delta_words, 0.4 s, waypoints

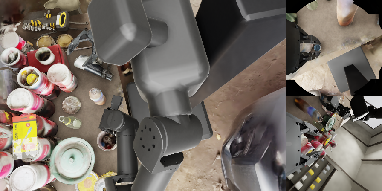R -293 735 360, -56 3 -83, -63 -66 40, 71. L -147 1024 107, 0 100 0, 97 0 -23, 31. Camera 1175, 0 96 26, 100 0 0

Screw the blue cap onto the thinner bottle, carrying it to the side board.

R right 10 near 9 tipaway 1 ccw 4 tipleft 5 close 1 L left 3 up 46 away 1 tipaway 0 close 31
